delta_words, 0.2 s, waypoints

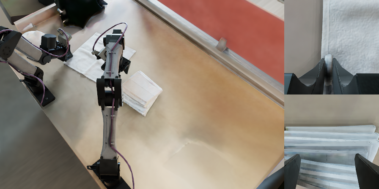R -104 987 777, -12 99 10, 52 -3 85, 62. L -413 1066 995, 44 53 73, 85 3 -53, 9. Camera 1087, 0 83 56, 100 0 0

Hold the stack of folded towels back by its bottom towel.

R left 10 up 9 near 3 ccw 1 tipleft 4 open 5 L right 18 up 4 near 2 cw 7 tipright 2 close 9
